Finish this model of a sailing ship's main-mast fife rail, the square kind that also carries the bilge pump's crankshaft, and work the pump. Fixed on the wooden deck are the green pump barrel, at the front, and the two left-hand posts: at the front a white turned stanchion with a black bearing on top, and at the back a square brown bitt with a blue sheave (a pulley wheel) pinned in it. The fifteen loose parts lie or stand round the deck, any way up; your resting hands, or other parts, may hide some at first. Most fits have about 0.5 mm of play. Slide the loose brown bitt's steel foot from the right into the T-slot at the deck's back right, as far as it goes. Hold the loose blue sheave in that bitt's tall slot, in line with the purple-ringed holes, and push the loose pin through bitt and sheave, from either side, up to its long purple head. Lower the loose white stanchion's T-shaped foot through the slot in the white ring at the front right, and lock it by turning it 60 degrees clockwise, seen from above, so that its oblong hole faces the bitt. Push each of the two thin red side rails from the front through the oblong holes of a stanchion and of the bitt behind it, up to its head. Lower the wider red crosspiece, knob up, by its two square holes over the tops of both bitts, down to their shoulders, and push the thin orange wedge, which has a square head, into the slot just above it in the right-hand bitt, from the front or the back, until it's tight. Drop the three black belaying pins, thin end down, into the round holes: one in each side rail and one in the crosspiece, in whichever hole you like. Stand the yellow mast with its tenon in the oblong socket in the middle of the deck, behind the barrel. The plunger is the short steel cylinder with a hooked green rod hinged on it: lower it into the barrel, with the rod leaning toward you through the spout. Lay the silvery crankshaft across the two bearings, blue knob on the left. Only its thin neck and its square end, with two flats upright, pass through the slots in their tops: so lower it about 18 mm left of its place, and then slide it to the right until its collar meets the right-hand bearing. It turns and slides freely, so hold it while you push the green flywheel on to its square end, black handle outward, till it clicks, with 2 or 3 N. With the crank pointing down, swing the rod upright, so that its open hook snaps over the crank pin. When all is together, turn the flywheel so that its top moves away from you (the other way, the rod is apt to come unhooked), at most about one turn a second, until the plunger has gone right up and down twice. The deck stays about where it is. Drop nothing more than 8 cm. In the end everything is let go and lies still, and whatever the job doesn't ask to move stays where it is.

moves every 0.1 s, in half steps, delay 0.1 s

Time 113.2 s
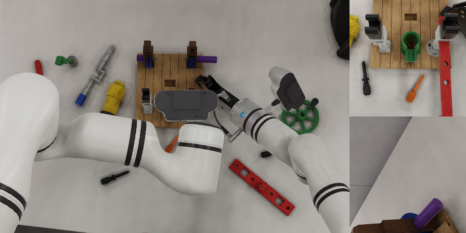C574 R508750338448555566547583469000e565677240 L503735290500599516600500498016e452643283

R506510495
R506510495
R506510495
R506510495
R506510495
R506510495
R506510495
R506510495
R506510495
R506510495
R506510495
R506510495
R506510495
R506510495 L500500504
R506510495 L501500508
R506510495 L501500512
R506510495 L499500512
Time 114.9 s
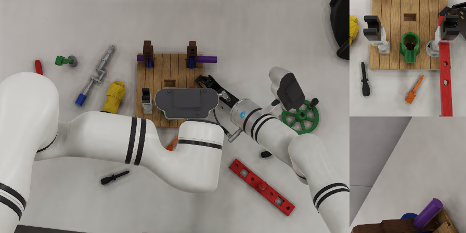C574 R508750338448555566547583469000e565677240 L503735291501599516600500497016e452643284

R506510495 L500500522
R506510495 L499500530
R506510495 L500500534
R506510495 L502500534
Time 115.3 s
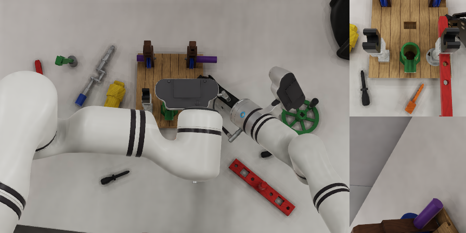C574 R508750338448555566547583469000e565677240 L503735295501599516600500497016e452642284

R506510495 L502500532
R506510495 L501500528
R506510495 L500500522
R506510495 L500500518
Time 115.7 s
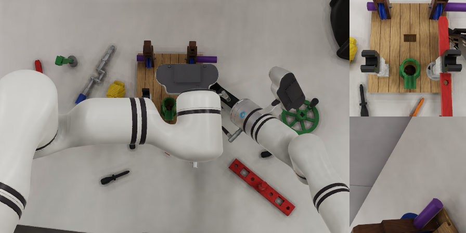C574 R508750338448555566547583469000e565677240 L503735301501599516600500497016e452641284

R506510495 L500500516
R506510495 L500500514
R506510495 L501500512
R506510495 L501500512
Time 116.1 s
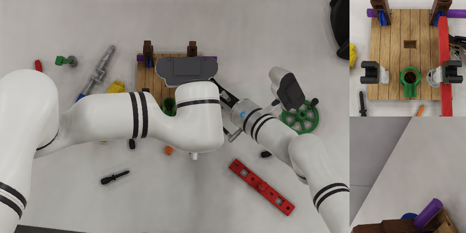C574 R508750338448555566547583469000e565677240 L503736304501599516600500498016e453641284

R506510495 L499500512
R506510495 L501500508
R506510495 L500500504
R506510495
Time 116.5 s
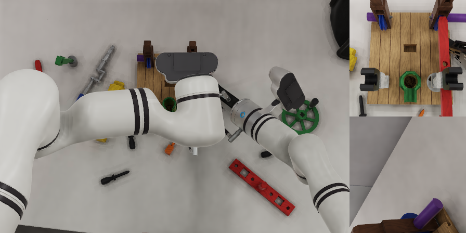C574 R508750338448555566547583469000e565677240 L503736305501599516600500498016e453641284

R506510495
R506510495
R506510495
R506510495
R506510495
R506510495
R506510495
R506510495
R506510495
R506510495
R506510495 L500500500502500502500
R506510495
R506510495 L500500504
R506510495 L499500506
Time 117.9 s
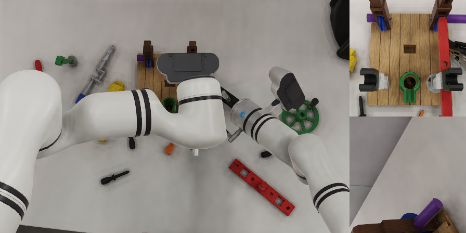C574 R508750338448555566547583469000e565677240 L504736306500599516600500498016e454641284

R506510495 L501500506
R506510495 L501500506
R506510495 L501500508
R506510495 L501502508
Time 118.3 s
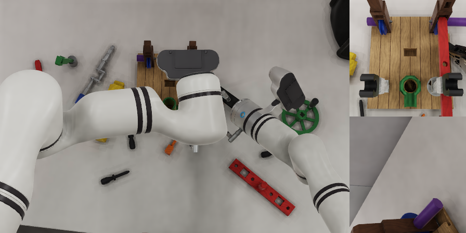C574 R508750338448555566547583469000e565677240 L504736307500599516600500498016e454641284

R506510495 L501502510
R506510495 L499500512
R506510495 L501498506
R506510495 L500498504
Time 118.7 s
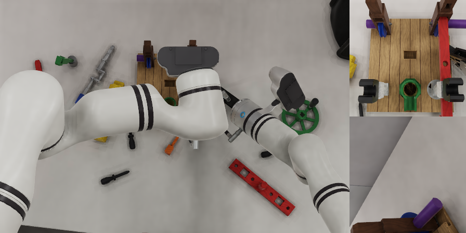C574 R508750338448555566547583469000e565677240 L504736308500599516600500497016e454641284

R506510495 L501500506
R506510495 L501500506
R506510495 L500498504
R506510495
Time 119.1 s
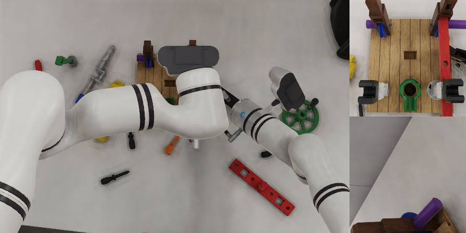C574 R508750338448555566547583469000e565677240 L504736308500599516600500498016e455641283

R506510495
R506510495
R506510495
R506510495
R506510495
R506510495
R506510495
R506510495
R506510495
R506510495 L499500510
R506510497 L500500518
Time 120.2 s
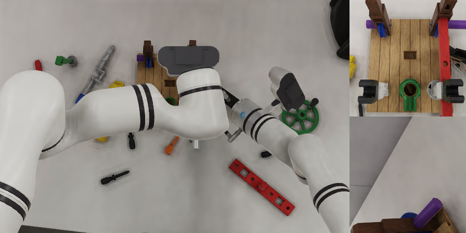C574 R508750338448555566547583469000e565677240 L504736309500599516600501498016e455641283

R506510495 L502500522
R506510495 L501500512
R506510495 L500502504
R506510495 L501504506
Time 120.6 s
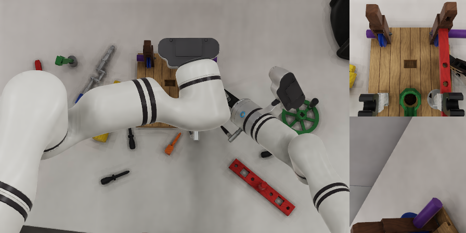C574 R508750339448555566547583469000e565677241 L504735312500599517600501498016e456640283

R506510495 L501504508
R506510495 L500504504
R506510495 L500504502
R506510495 L500504504
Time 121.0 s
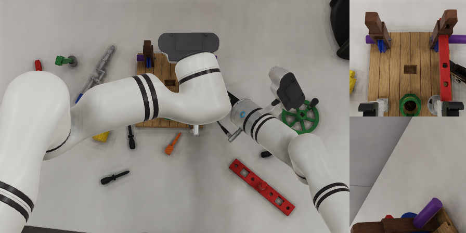C574 R508750339448555566547583469000e565677241 L504735315500599517600501497016e456640283

R506510495 L500504502
R506510495
R506510495
R506510495
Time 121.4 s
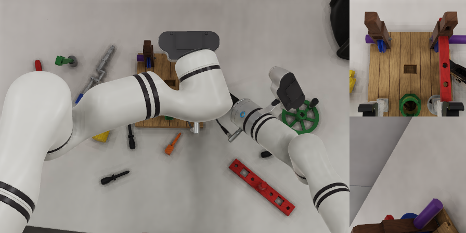C574 R508750339448555566547583469000e565677241 L504735315500599516600501498016e457640283

R506510495
R506510495
R506510495
R506510495
R506510495
R506510495
R506510495
R506510495
R506510495
R506510495 L500502502
R506510495
R506510495 L500502502500500500514
R506510495 L500502502500500500510
R506510495 L501504490498500500505
R506510495 L502506486
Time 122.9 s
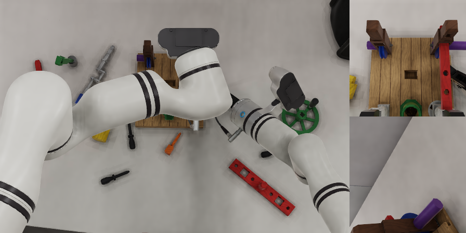C574 R508750339448555566547583469000e565677241 L504735317500598518600501498026e457640283

R506510495 L499504490
R506510495 L498502496
R506510495
R506510495
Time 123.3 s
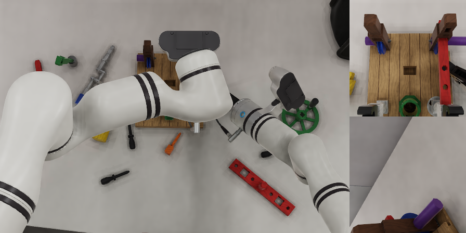C574 R508750339448555566547583469000e566677240 L504736315500599517600501497025e457640283

R506510495
R506510495
R506510495
R506510495
R506510495
R506510495
R506510495
R506510495
R506510495
R506510495
R506510495
R507492493 L502486498
R509476489500500498500 L501470494
R526470497509494491500 L502452496
R536476502512488485500 L498442496
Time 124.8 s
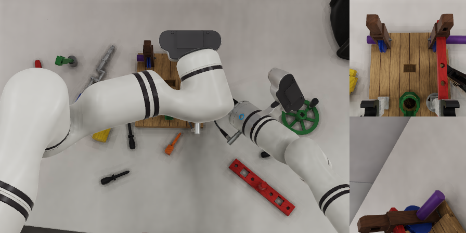C574 R508747336447555565548582469000e570676240 L504732314499599516600501497025e456638284

R542488495517478474500 L474454499498496500500
R544494493522470465500 L450470500496492498500
R543500491524466463500 L409484498494488499505
R540498494526462461500 L385492497492486499505
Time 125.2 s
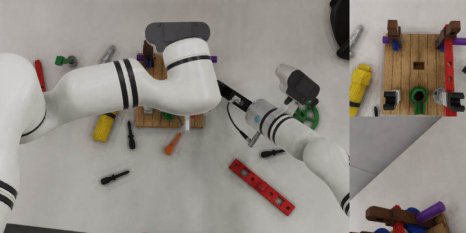C574 R516745335447557563568573492000e577674239 L498724312500599514600500500026e447634286

R529498493524462463500 L367502499492484499500e379520495
R523496493526462463500 L367508499492486499500e379526481
R514496496526460463500 L365516495492486501500
R510496497526458463500 L367516495492486501500
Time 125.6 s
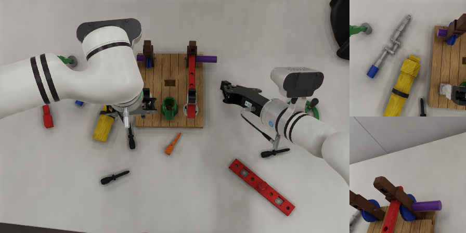C574 R521745333446560559583548527000e581672239 L473724310500600508600499508030e424637285

R504496498526458465500 L371518494492486499500
R502496498526458465500 L371520494494486499500
R498496498527458467500 L376526491492486499500e422518446
R496496498529456467500 L383530493492484499500e438524446
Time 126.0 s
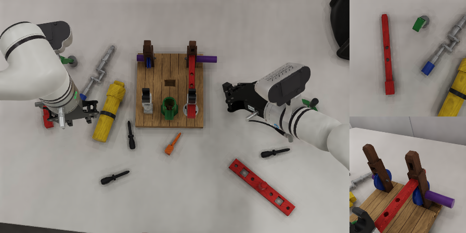C574 R522745332445564554578517560000e582670241 L447728309500600503599499515030e405638277

R494496499529458467500 L406534490492486501500
R490496499527458467500 L435530493494488501500
R482496498527454469500 L474516499498494498500
R478494500529454471500 L490504501
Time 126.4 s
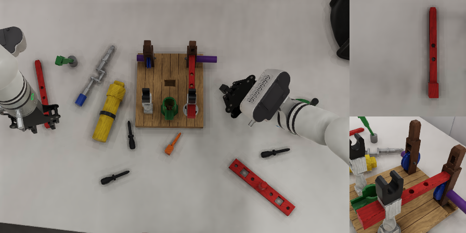C574 R520745331444567549554485583000e582668244 L431734307500600497597500523030e397641270

R470496501527456473500
R462496498527454471500
R454496499525456473500
R450496501525456475500e472498523
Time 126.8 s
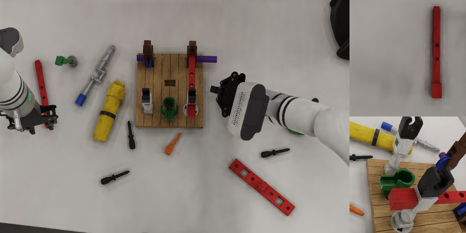C574 R515745331444570544519459589000e579667248 L430734307501600497597500524030e397641270

R458496501518466482500e474500517
R464498498513478489500
R480496502508490495500
R490496501
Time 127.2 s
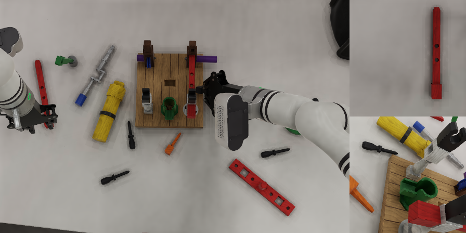C574 R508745331444572541494447585000e575666251 L430734307501600497597500524030e397641270

R496496502
R496496502
R496496502
R496496502
hold
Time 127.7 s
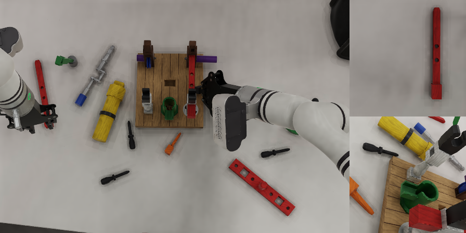C574 R507745331443572541494447584000e575666252 L430734307501600498597500524030e397641270

hold
hold
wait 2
L498524514
L493548527
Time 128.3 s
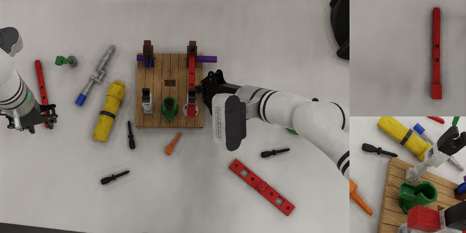C574 R507745331443571541494447584000e575666252 L430735308501600498597500524030e398642270

L499554528
L505548524
L504540518
L505524510
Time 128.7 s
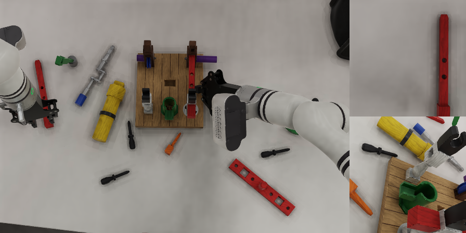C574 R507745331443571541494447584000e575666252 L428745313501600497597500524030e402646272

L505520506
L504522504
L504522500
L504518500
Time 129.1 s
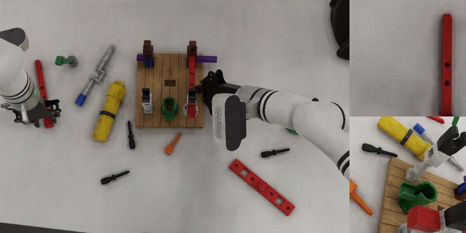C574 R507745331443571541494447584000e575666252 L428750314501600498597500525030e405649272

L502514500
L502508500
L502508500
L502512500
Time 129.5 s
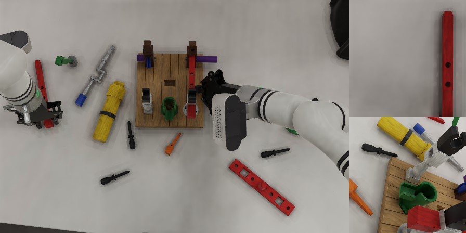C574 R507745331443571541494447584000e575666252 L428752314501600498597500524030e406650272

L502514500
L504510500
L502504500
hold
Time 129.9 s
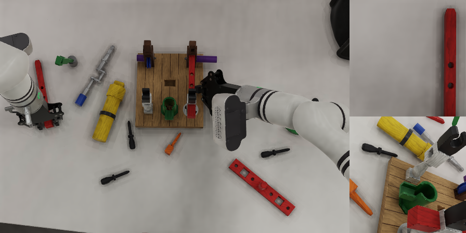C574 R507745331443571541494447584000e575666252 L428754314501600497597500524030e407651272

L502500500500500500471
L502500500500500500471
L502500500500500500483
L502500500500502500486
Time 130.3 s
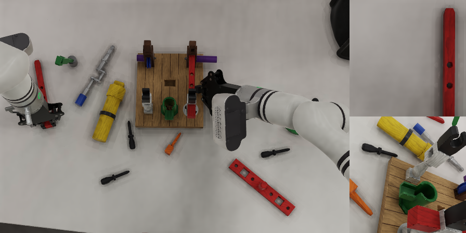C574 R507745331443571541494447584000e575666252 L428754314501600497597500525015e407651272

L502500500500502500486
L502500500500500500486
hold
hold
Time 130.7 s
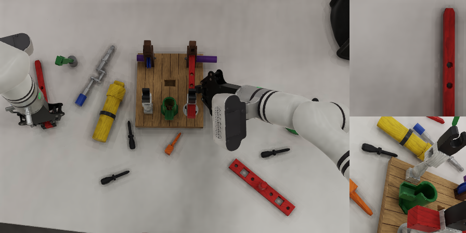C574 R507745331443571541494447584000e575666252 L428754314501600497597500524015e407651272

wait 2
R496514502 L500490500
R494528505 L500480500
R490524501 L495466490500502502490
R490510499 L492456481500504500490
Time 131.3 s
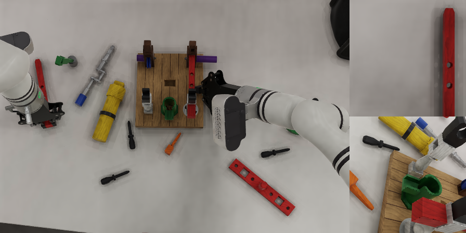C574 R507748332444572541493446584000e572667252 L429751314501600498597500523015e406650272

R494506501 L503460457500510500490
R498506500 L519466438500512502490
R496506498 L552470428500514502490
R496506500 L569470428500514502490
